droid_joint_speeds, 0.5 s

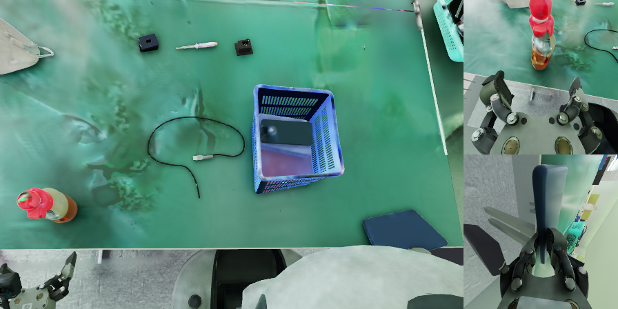R joints 19 32 -97 -102 -145 42 17, 95 -376 26, 81 17 -56, 55 11 83, 14. L joints 46 7 49 -106 -4 8 78, 116 528 138, 88 15 -46, 17 -99 0, 115. Camera 151 195 853, 26 -10 -96, -3 -100 10

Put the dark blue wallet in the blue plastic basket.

[-0.40, 0.03, 0.56, -0.40, -0.07, 0.11, 0.02, 1.00, 0.00, 0.00, 0.00, 0.00, 0.00, 0.00, 0.00, 0.05]
